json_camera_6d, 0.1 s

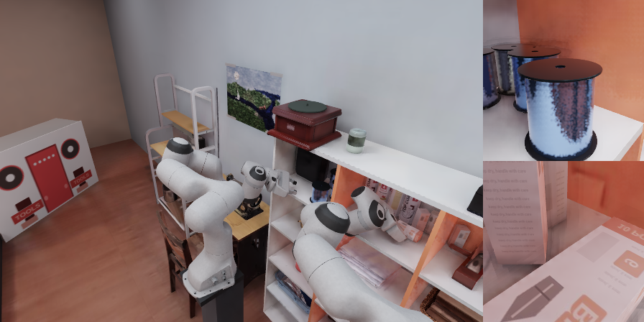R 704 306 1197, 75 63 20, -14 45 -88, 78. L 274 135 1394, 93 37 1, -17 46 -87, 77. Camera 842, 0 -88 -47
{"right": {"position": [0.704, 0.306, 1.197], "rotation": [0.642, -0.638, -0.425, -0.142, 0.446, -0.884], "gripper": 0.078}, "left": {"position": [0.274, 0.135, 1.394], "rotation": [0.332, -0.807, -0.488, -0.171, 0.457, -0.873], "gripper": 0.077}}

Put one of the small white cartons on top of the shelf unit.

{"right": {"position": [0.687, 0.306, 1.178], "rotation": [0.647, -0.622, -0.441, -0.156, 0.458, -0.875], "gripper": 0.078}, "left": {"position": [0.274, 0.135, 1.394], "rotation": [0.330, -0.808, -0.487, -0.171, 0.456, -0.873], "gripper": 0.078}}
